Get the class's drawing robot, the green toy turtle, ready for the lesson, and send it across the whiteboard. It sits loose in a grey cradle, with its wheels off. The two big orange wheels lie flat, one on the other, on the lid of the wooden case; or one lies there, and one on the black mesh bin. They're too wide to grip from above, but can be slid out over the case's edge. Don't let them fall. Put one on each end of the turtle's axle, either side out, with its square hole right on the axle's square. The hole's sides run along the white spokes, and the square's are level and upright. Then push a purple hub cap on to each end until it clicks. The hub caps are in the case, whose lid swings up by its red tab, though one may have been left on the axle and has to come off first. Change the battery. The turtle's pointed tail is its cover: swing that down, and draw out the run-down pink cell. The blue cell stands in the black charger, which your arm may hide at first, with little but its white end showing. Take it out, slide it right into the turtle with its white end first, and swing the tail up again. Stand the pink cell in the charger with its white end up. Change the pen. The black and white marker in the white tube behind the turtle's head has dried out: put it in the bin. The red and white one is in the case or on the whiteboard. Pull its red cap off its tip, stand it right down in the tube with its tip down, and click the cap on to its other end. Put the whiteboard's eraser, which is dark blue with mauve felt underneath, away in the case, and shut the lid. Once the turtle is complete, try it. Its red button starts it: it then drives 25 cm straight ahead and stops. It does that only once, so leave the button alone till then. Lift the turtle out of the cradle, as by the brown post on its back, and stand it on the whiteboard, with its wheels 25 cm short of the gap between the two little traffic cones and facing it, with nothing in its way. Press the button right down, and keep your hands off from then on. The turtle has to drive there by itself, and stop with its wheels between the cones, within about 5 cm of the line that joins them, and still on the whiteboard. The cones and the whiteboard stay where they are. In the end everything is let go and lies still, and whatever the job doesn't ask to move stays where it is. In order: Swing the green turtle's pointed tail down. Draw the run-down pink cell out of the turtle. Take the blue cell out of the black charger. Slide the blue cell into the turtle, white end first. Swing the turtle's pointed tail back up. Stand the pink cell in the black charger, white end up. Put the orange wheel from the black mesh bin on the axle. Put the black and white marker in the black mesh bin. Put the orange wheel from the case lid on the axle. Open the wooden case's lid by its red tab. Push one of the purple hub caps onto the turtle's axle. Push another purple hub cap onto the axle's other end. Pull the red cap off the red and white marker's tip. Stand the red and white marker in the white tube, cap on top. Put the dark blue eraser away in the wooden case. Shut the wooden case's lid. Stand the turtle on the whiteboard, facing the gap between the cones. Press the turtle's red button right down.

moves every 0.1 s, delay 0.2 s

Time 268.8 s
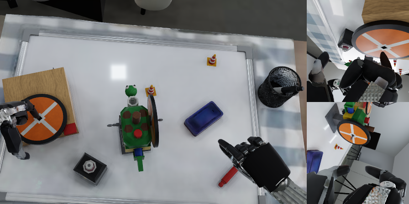C567 R549675297428526564464407497026e622663223 L447687305569571485502519598091e400637242

hold
hold
Le499514497
Le498529495
L501503497e500536494
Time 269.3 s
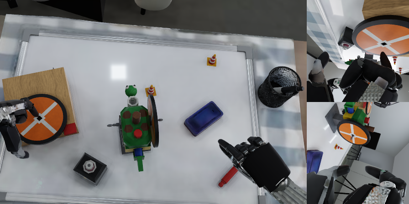C567 R549675297428526564464407497026e622663223 L447684306569571486502518598091e400637241

L501504497e501532495
L501503498
L502502499
hold
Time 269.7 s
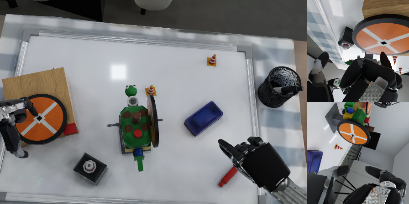C567 R549675297428526564464407497026e622663223 L447684305569571486502518598091e400648240

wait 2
L501494491499500491496
L501488482498499483500
L499487476496497477492
L500486473496496473493e494497466
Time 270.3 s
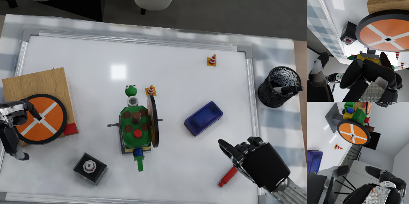C567 R549675297428526564464407497027e622663223 L448683304573566485503519598091e399649238

L499491477496494477492e495494470
L498495483496494483495
L500495485496492480491
L500494485495490477493e503513473
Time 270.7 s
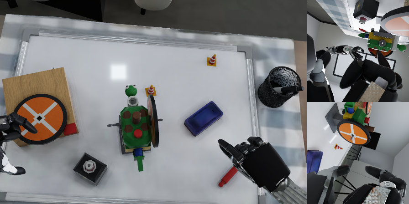C567 R549675297428526564464407497027e622663223 L448676294592536487505523597082e397650226

L499497487495490479493e502506475
L499499489495490484495
L500499490494488482491
L500499491494486479493
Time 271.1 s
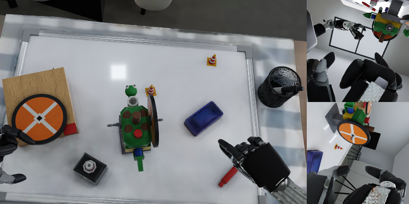C567 R549675297428526564464407497027e622663223 L448673288600503499500530595069e398656215

L499501493494486482493e509512477
L499502494494487485500e506505480
L499504495492485485492
L500505496490483482494
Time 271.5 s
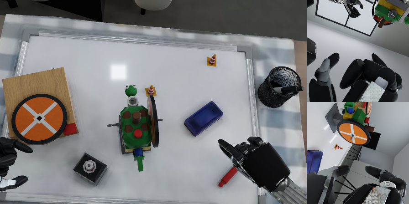C567 R549675297428526564464407497027e622663223 L448673285595477519492540591057e401663205

L500505497491485484494e510508481
L499505498492486486495e505498485
L499508500489485487495
L499510501487483485500
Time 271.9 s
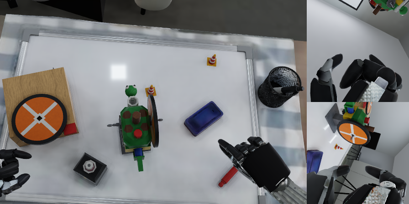C567 R549675297428526564464407497027e622663223 L448674284583462541484554583048e405668198

L500510501488484486500
L500509502489486488500e502497492
L500511504487485487500e499494495
L500515505484484487500
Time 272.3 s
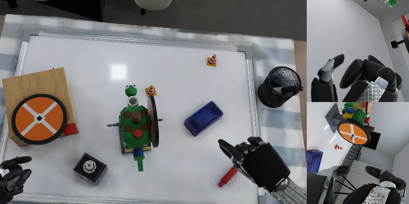C567 R549675297428526564464407497027e622663223 L448677285562457566478571567043e410672192

L500513506486486488500
L500511506488488490500
L499515510485486488500
L499519513481484485500
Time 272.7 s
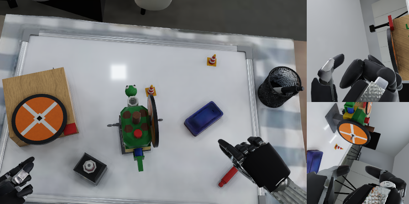C567 R549675297428526564464407497027e622663223 L447683288535466587480588542043e411673191

L499520514481485486500
L500521515483487487500
L500517513487490490500e492501518
L500512510490492492500e488495516
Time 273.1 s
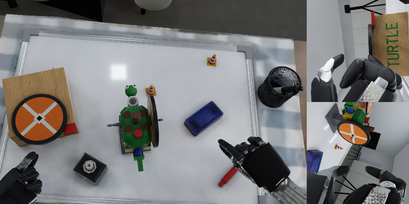C567 R549675297428526564464407497027e622663223 L447690292512485598490598516043e413678193

L499506505494497497500
L500502502
hold
hold
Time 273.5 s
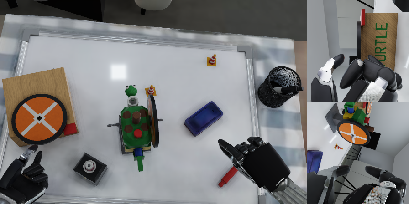C567 R549675297428526564464407497027e622663223 L447695296500500600500600500043e411678199

hold
L499501509
L499500518
L499499519
L500499516e491495519
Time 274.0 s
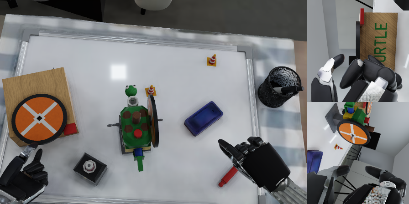C567 R549675297428526564464407497027e622663223 L447696298500501600500600499043e411679201

L500499509e491492512
L500499503
L500500500500500500460
L499500500500499500460
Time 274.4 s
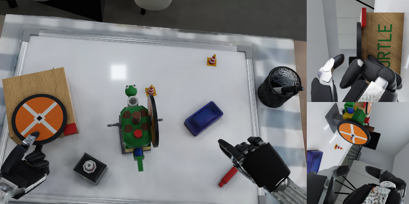C567 R549675297428526564464407497027e622663223 L447695304500500600500600500043e409678208

L499500500500499500494
hold
hold
hold
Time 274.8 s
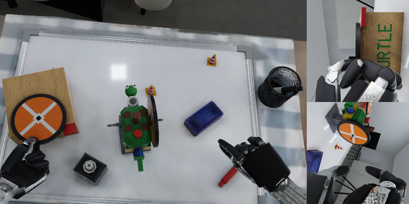C567 R549675297428526564464407497027e622663223 L447695304500500600500600500007e409678208

L500492500
L500484500
L499481500
L499481500e489485504
L500489500e491487503
L500497500
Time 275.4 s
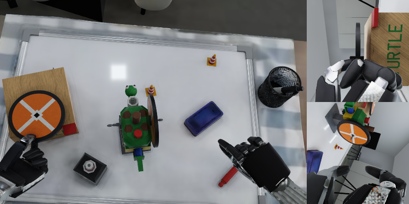C567 R549675297428526564464407497027e622663223 L447689304499501600501600499007e408677208

hold
hold
L504500485507499505497
L508499471514498510497
L513502457519497513497
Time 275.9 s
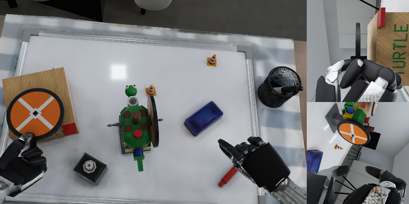C567 R549675297428526564464407497027e622663223 L447687303499497600498600503007e406674207

L515502450523496516497
L513503458520497514497e510488466
L510503469517498512497e506491479
L510502475518500513497
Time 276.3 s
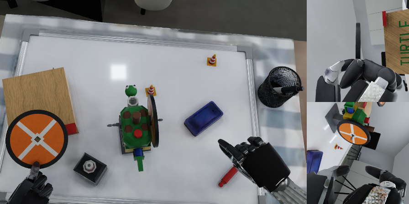C567 R549675297428526564464407497027e622663223 L452686286499465594477591534007e409671193

L509502477519500513497
L509502481519501513497
L509502483519502514497
L508502487519503513497
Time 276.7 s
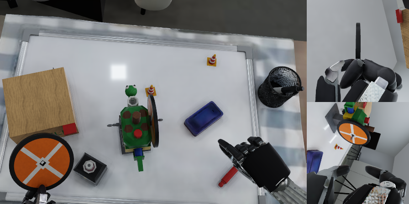C567 R549675297428526564464407497027e622663223 L456686275508438578462571560007e412669186

L507502490517504512497
L508500493519505515497
L508500494522506517497
L507500497519506514497
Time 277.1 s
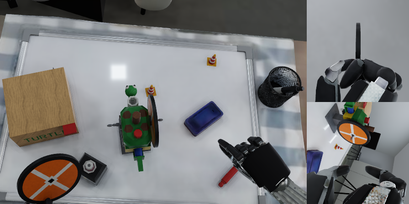C567 R549675297428526564464407497027e622663223 L459686270526422556454541579007e413671186

L506500500516505512497
L506499503519507516497
L507499505521509519497
L506498507519509517497
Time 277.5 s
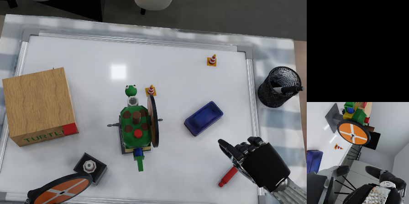C567 R549675297428526564464407497027e622663223 L462686268544417533456512589007e413674189

L505498508516508515497
L505499511516508517497e500510516
L505499513518509519497e500511519
L505498517518509519497
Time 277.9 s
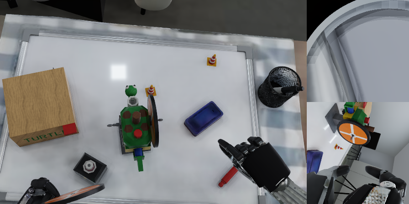C567 R549675297428526564464407497027e622663223 L465686269567425502470476592007e411677197

L505497519517510519497
L504497519515509518497
L504497518513508517497
L505497524515510522497
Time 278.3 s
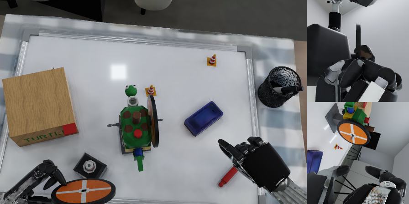C567 R549675297428526564464407497027e622663223 L468686276584453472497445584007e410680208

L506497531518513527497e497498545
L506495539519513530497e499494554
L506494544519513531497
L506494549517513532497
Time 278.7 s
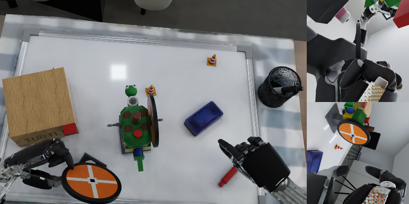C567 R549675297428526564464407497027e622663223 L471686286586493450533432566007e409678224

L506494554516511532497
L505493551514509528497
L505492546512508524497e514468549
L505493535509505518497e511469537
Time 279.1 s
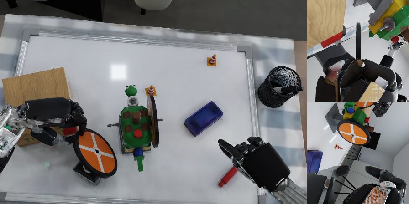C567 R549675297428526564464407497027e622663223 L473687306567544440573445541007e412671248

L502492527508503514497
L502496514504502507497
L503497504
hold
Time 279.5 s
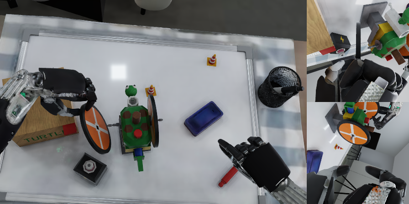C567 R549675297428526564464407497027e622663223 L474685318549566443587460529007e418663262

hold
L506499501499503507497
L510499502498505514497
L513496504499505516497
L514496503498506517497e512474520
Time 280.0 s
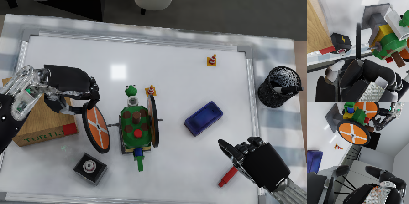C567 R549675297428526564464407497027e622663223 L476685319542569441591468526007e420661264

L515495503498506517497e512464521
L511493506499505517497
L511494505500503511497
L511495504501502506497
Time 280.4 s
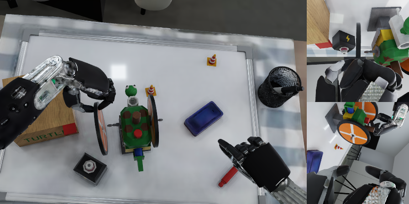C567 R549675297428526564464407497027e622663223 L481685319518575436598493519007e425652272

L509498502
L509498502
L506499501e504490503
L503500501e502490502
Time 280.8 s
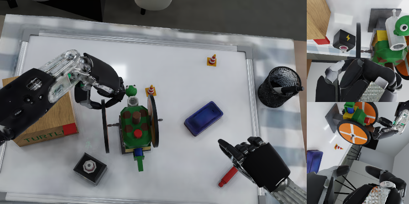C567 R549675297428526564464407497027e622663223 L485684320509576436599501516007e430646275

hold
hold
hold
hold
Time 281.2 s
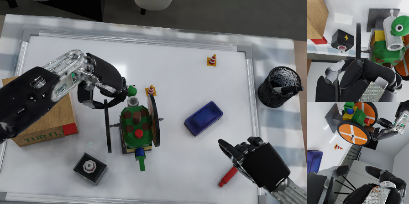C567 R549675297428526564464407497027e622663223 L486684320509576436599501516007e431644276

L505499501
L511499500
L513500500
L510500501e508489505
L509500502e508485505
L507499502
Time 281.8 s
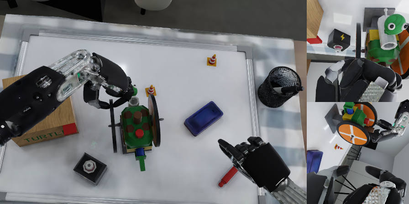C567 R549675297428526564464407497027e622663223 L489683320510576436599501516007e432644277

L505500501
L503500500
hold
hold
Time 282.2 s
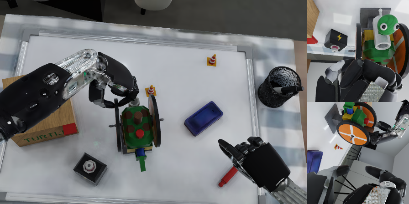C567 R549675297428526564464407497027e622663223 L492683321509576436599501516007e435640278

hold
L500500500500500500525
L500500500500500500525
L500500500500500500515
L500500500500500500505
hold
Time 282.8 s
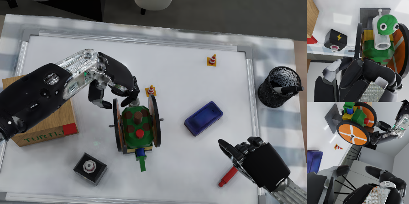C567 R549675297428526564464407497027e622663223 L492683321510576436599501516021e435640278

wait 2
L498489508500499499500
L496478517500498497500
L495479512502492491500
L494487502504487486500e479488489
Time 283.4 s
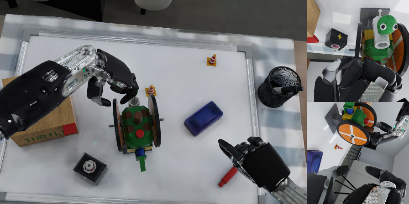C567 R549675297428526564464407497027e622663223 L491681323511576436599500517022e435640278

L489494495504485484505e470490482
L488495493504484485505
L488498491504485485505
L488499491504486485500
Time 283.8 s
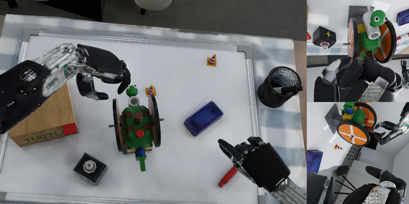C567 R549675297428526564464407497028e622663223 L489675324539574444591478535023e427636274

L486501490504487486505
L485502488504487486500
L483506485503487486505
L481509484503489487505
